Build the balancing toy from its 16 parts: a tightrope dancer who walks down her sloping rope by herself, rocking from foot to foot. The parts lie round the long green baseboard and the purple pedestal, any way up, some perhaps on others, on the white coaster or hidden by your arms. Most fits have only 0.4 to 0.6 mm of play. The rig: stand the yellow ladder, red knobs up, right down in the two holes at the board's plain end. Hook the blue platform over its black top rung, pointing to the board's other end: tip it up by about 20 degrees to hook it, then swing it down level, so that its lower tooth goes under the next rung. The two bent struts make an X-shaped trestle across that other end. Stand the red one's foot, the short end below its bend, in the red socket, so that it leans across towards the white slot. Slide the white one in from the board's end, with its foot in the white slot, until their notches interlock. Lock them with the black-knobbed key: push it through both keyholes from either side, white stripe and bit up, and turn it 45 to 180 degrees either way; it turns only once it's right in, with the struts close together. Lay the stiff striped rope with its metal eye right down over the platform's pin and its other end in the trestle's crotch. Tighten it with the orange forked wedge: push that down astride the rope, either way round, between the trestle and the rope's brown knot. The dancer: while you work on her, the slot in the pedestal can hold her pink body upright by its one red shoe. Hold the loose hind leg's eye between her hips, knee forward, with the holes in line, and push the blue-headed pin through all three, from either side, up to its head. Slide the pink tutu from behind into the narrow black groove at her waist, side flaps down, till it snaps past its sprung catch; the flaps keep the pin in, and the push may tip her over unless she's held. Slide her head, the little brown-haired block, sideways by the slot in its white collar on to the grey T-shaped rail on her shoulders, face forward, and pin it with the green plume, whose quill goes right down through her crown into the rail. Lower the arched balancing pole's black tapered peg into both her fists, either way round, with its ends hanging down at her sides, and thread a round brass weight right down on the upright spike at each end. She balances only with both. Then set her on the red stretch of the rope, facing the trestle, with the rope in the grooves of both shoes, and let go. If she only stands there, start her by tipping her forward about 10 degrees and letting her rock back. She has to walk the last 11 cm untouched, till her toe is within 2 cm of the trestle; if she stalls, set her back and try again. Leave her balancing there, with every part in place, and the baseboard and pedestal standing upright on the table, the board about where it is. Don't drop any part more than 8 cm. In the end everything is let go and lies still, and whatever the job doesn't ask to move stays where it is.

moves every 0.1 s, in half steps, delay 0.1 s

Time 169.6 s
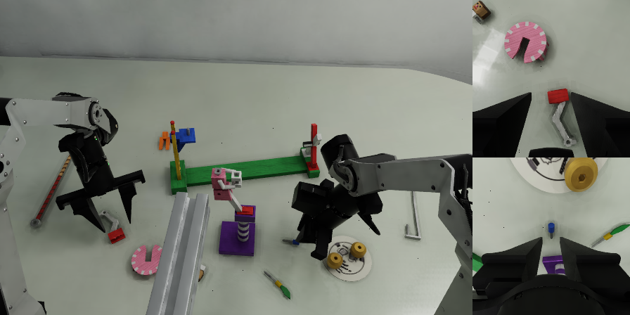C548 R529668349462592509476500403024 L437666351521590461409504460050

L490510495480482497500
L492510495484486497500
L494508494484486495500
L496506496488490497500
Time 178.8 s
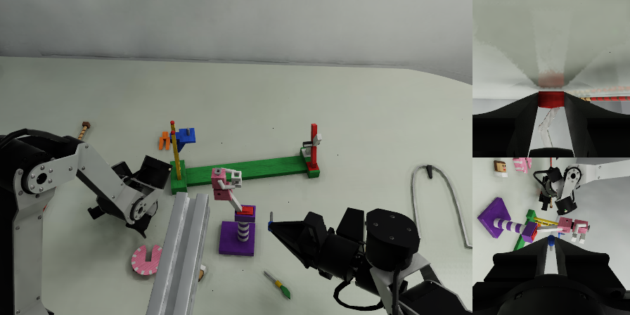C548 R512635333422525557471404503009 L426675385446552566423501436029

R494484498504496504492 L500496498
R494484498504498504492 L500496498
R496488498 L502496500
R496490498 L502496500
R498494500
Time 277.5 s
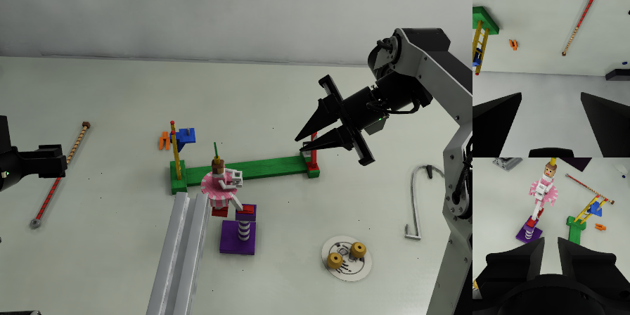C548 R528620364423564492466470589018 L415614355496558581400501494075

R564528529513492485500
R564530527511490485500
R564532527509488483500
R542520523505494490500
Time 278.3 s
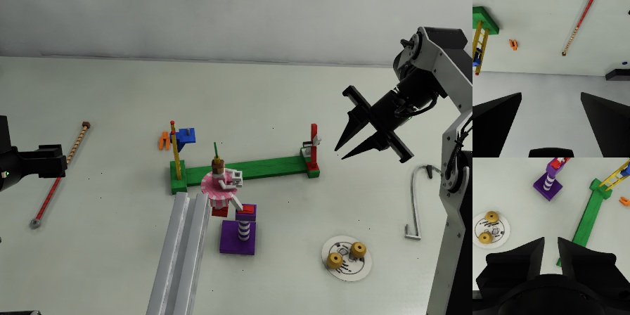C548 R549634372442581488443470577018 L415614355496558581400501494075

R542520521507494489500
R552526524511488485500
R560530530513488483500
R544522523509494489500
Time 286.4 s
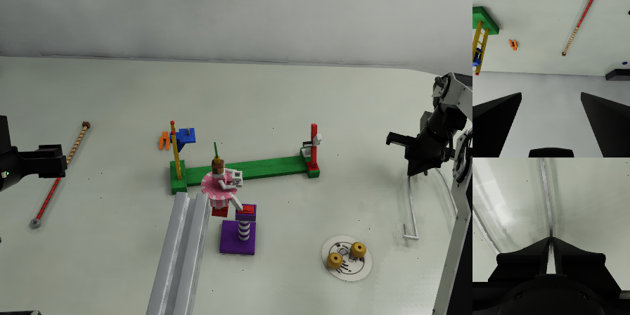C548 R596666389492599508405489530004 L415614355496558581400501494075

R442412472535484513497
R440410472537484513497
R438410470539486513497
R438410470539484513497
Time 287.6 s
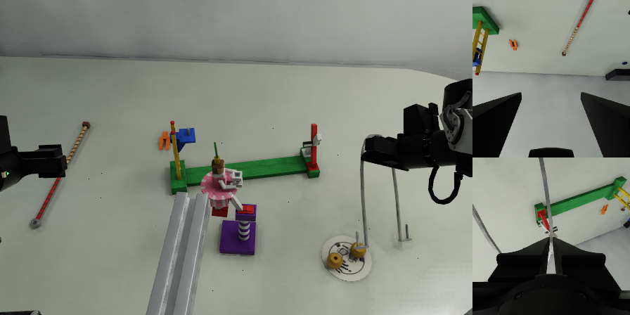C548 R556633371448567553415452478004 L415614355496558581400501494075

R460450479527488508497
R458458479525486508497
R446456474529480512497
R438460468531474512497
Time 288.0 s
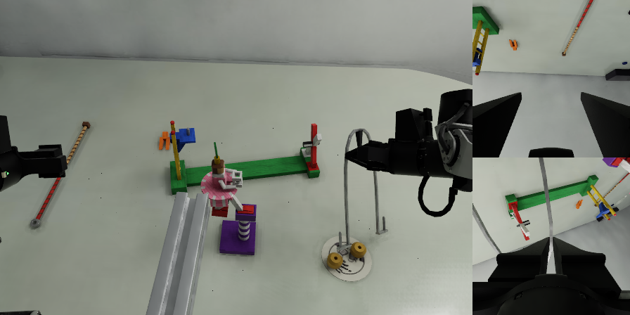C548 R546627366436554555423450460004 L415614355496558581400501494075

R437466466531472512497
R438472468529472512497
R438474468529472512497
R435474467529472512497
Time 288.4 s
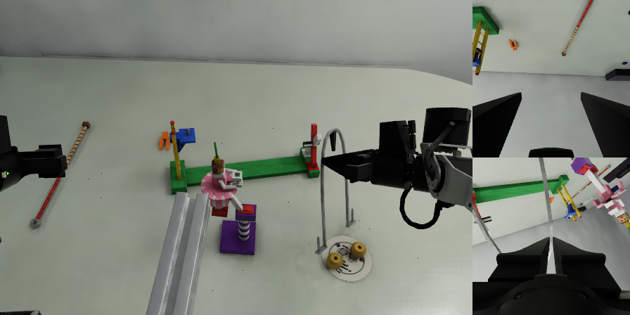C548 R533624360422538549438452438004 L415614355496558581400501494075

R435476465529472512497
R435476465529470512497
R435478467527470512497
R435478467527470512497
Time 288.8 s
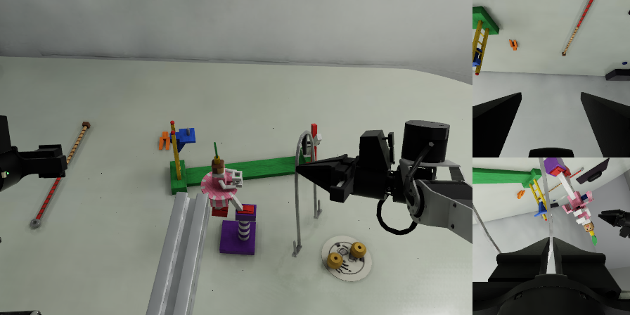C548 R521621354410523538456460420004 L415614355496558581400501494075

R433482465525470512497
R433482465525470514497
R437482466525472512497
R458488477517482507497
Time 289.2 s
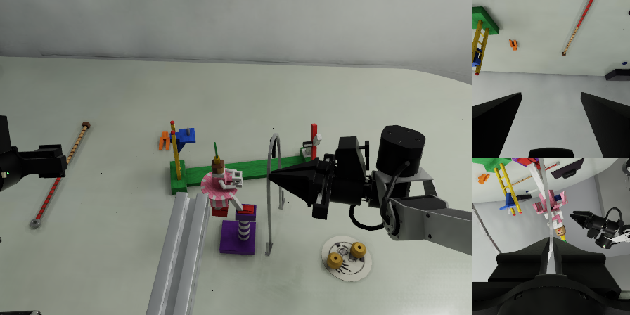C548 R508619347403510522475471407004 L415614355496558581400501494075

R466490480513484507497
R469488482515484509497
R469490484515484507497
R479492489510490503497
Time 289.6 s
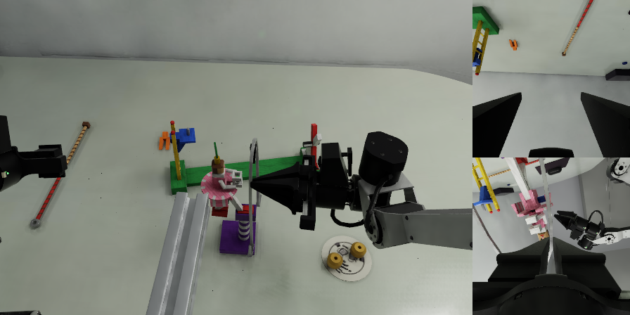C548 R502619343401505513487477404004 L415614355496558581400501494075

R483492493508492503497
R485490493510492505497
R488492495510494505497
R488494495508494503497
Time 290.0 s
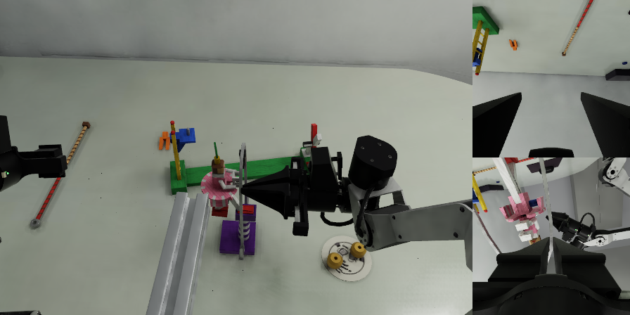C548 R499620342400503508491480402004 L415614355496558581400501494075

R494492496506496504497
R496492498506498504497
R498498500506498502497
R498498502
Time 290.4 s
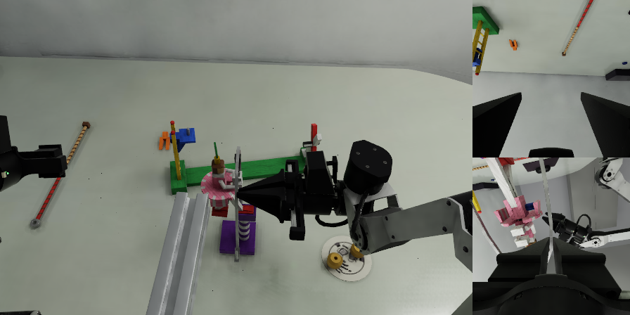C548 R497622341400502505495481402004 L415614355496558581400501494075

R500492502506500502497
R500486504508500503497
R500484504506502504497
R502486504
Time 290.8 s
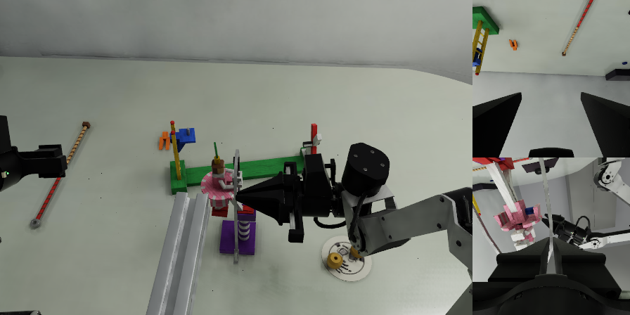C548 R497623341400501505495481402004 L415614355496558581400501494075

R502486504
R502488504
R500490504
R500492502
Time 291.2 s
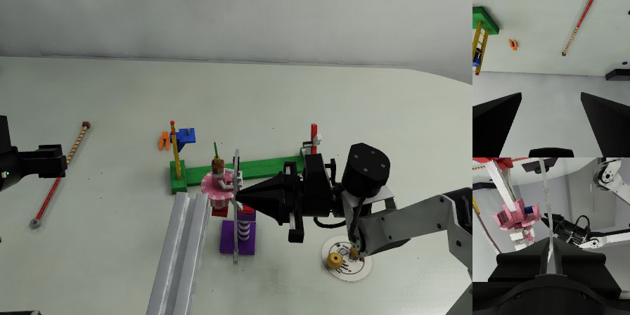C548 R497622340400501505495482402004 L415614355496558581400501494075

R500496502
hold
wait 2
R502502504502500498497
R504504504
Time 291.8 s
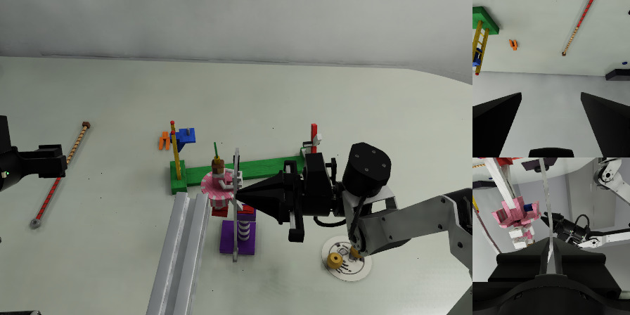C548 R497622341400501505495483402004 L415614355496558581400501494075

R504506504502500498497
R502506504504500498497
R502506502
R502506500
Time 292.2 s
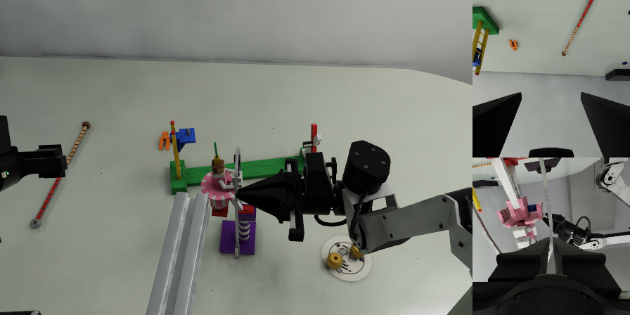C548 R498622341400502505494485401004 L415614355496558581400501494075

R502506498
R500506494
R498506496
R496506496
R500508500
R502508502
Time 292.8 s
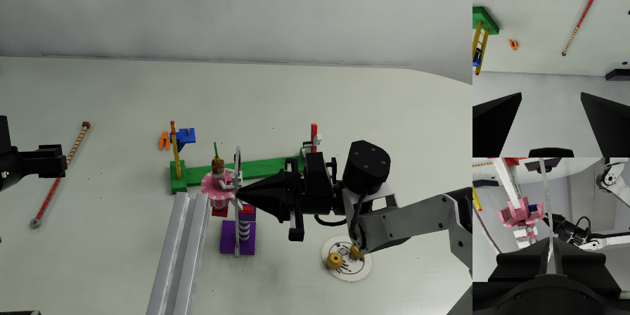C548 R497622342400502505494486401004 L415614355496558581400501494075

R504508502
R504506500
R502506496
R499506492
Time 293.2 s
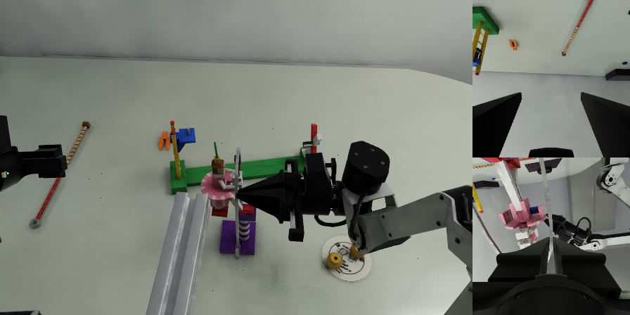C548 R498623342400502506494485401004 L415614355496558581400501494075

R497508492
R498508494
R500508498
R500508500
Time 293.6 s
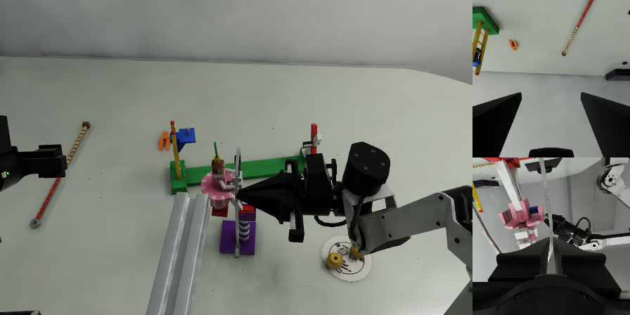C548 R498623342400502505494486401004 L415614355496558581400501494075

R502508500
R504508500
R504508500
R504510496
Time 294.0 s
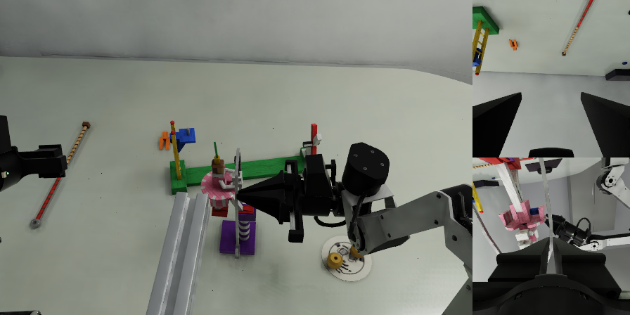C548 R498623342400502506494486401004 L415614355496558581400501494075

R500510494
R498510494
R498510496
R500510496
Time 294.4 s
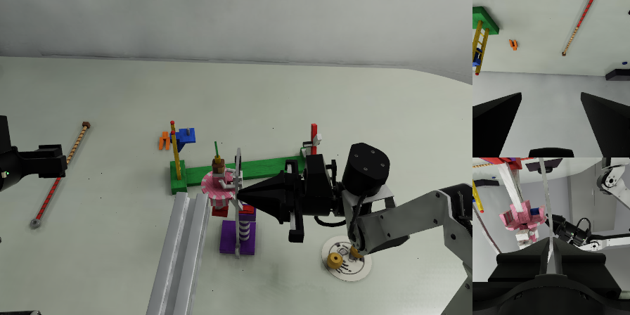C548 R498623342400501506494487401004 L415614355496558581400501494075

R500510496
R500508496
R500510496
R500508496
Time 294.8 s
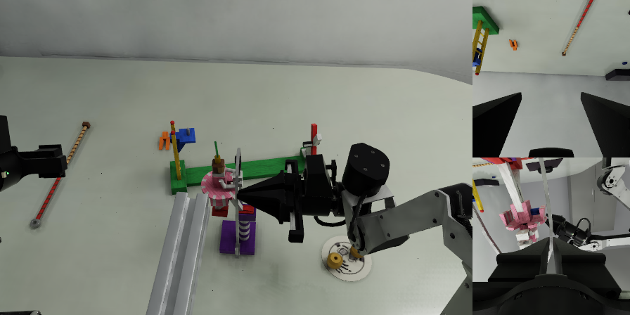C548 R498624342400501506494487401004 L415614355496558581400501494075

R500508496
R500508496
R500506496
R500506498
R500506498
R500502498
R500500496494498498497
R500496496
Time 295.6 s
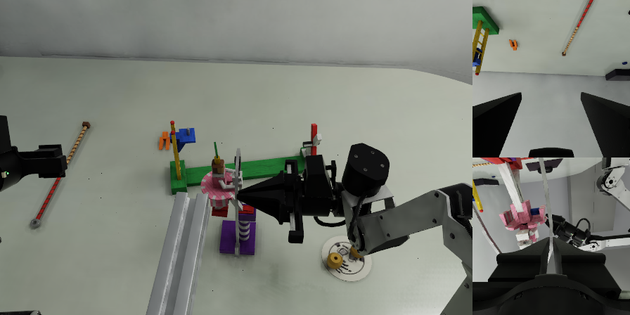C548 R498624342400502505494487401004 L415614355496558581400501494075

R500492496
R498490496
R498486498
R498488500
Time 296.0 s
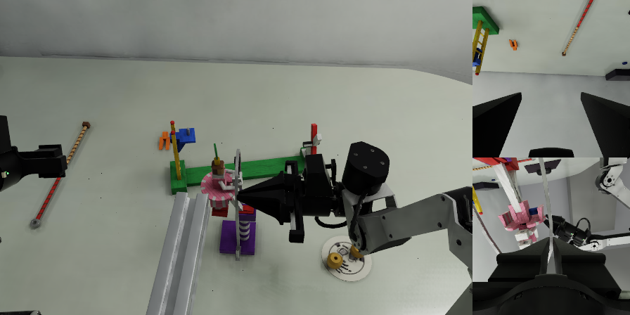C548 R498623341400503505494484401004 L415614355496558581400501494075

R498488500
R500492502
R502494502
R500494500
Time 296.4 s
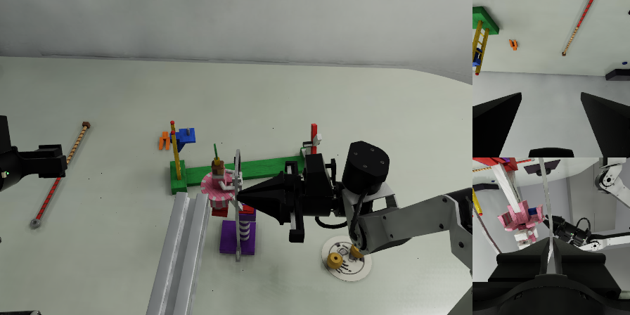C548 R498623341400503505495484402004 L415614355496558581400501494075

R498494500
R496494502
R496496504
R500496506
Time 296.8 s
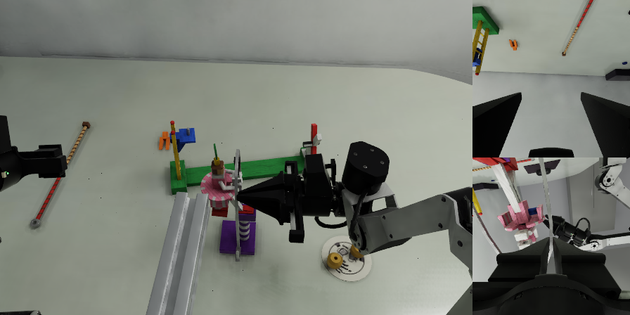C548 R498623341400503505495484401004 L415614355496558581400501494075

R502496506504500502497
R504496504
R504496500
R500496498
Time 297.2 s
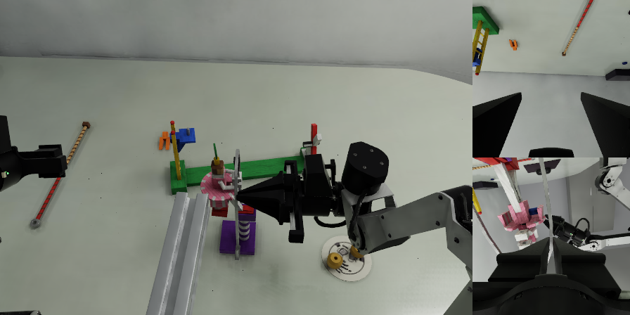C548 R498623341400502505495485401004 L415614355496558581400501494075

R498498496
R498498498
R496498500
R498494506
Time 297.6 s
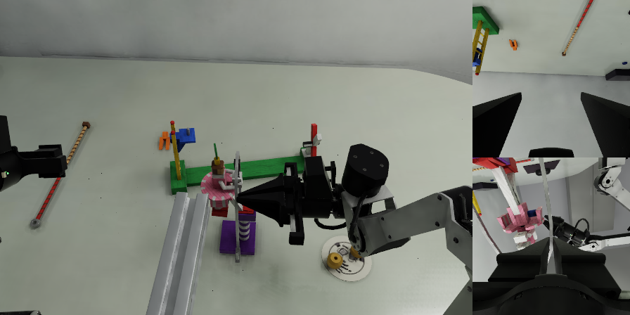C548 R497625340400503504495483401004 L415614355496558581400501494075

R503488510
R505488510506502502497
R505486508506502502497
R502486504506500502497
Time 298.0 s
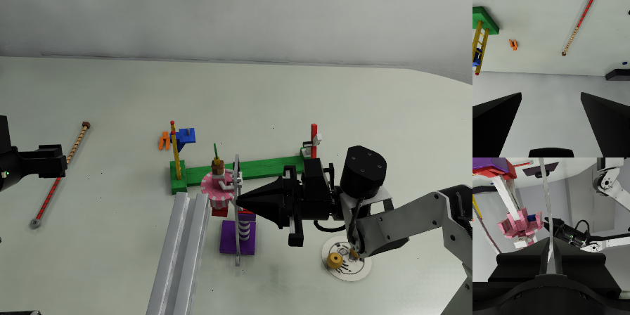C548 R497626340400503504495482402004 L415614355496558581400501494075

R500486500508500501497
R498486502508500501497
R496486502508500503497
R498486506508500503497
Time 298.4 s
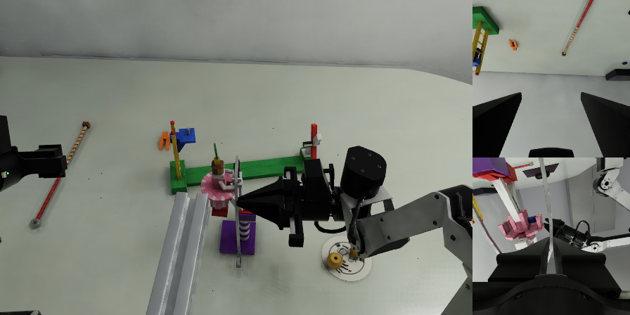C548 R498626340400503504495482402004 L415614355496558581400501494075

R501488510508500501497
R503488512506502502497
R503486510508502501497
R502486506508500503497
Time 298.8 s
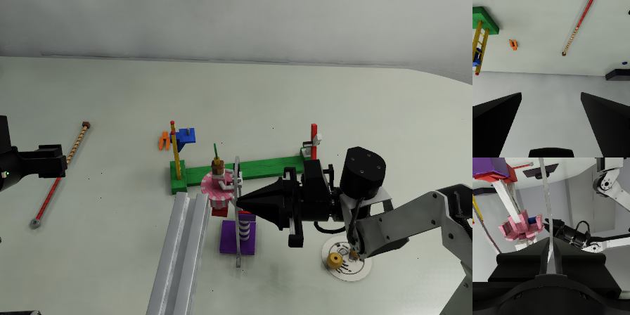C548 R497627340400504504495481402004 L415614355496558581400501494075

R504484504508500503497
R500486502508500501497
R496486500508500501497
R496488504508500501497
